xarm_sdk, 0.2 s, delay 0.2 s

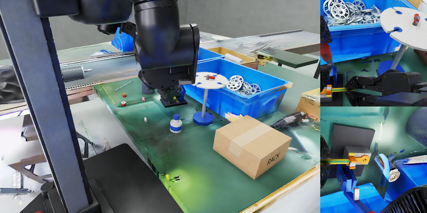R 332 47 48, 62 43 -66, 78 -25 57, 7. L 340 88 176, 51 -53 -68, -70 22 -68, 34. Camera -246 -626 523, 51 70 -50, 81 -59 0
right.set_servo_cartesian([332.1, 46.7, 47.6, 139.0, -29.1, 95.4])
right.set_gripper_position(65)
left.set_servo_cartesian([339.5, 87.5, 175.5, -135.0, -14.7, -121.9])
left.set_gripper_position(312)

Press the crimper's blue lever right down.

right.set_servo_cartesian([331.5, 47.0, 47.3, 139.0, -29.1, 95.3])
right.set_gripper_position(0)
left.set_servo_cartesian([293.8, 105.7, 132.7, -124.5, -11.7, -124.7])
left.set_gripper_position(306)
